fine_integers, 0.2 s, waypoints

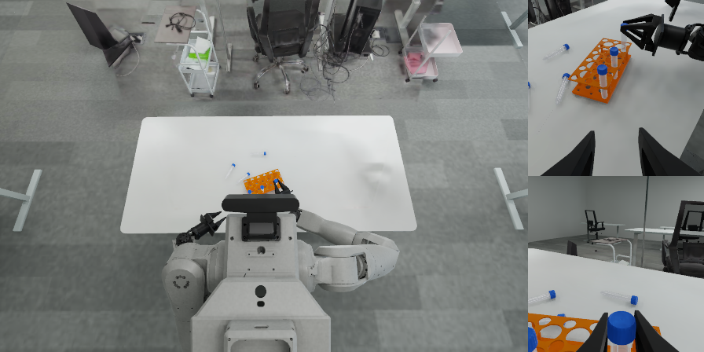R 421 -78 126, 88 45 13, 45 -89 3, 20. L 225 198 189, 60 -71 -37, -77 -64 0, 34. Camera 24 -8 1321, 34 0 -94, -1 -100 0
42102,-7788,12628,-18195,-4585,-20930,2033,22504,19773,18875,20512,-9576,13968,3442

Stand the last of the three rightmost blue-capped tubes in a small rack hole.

41957,-7726,11773,-18260,-4494,-20909,1011,22505,19787,18827,20516,-9559,13944,3628
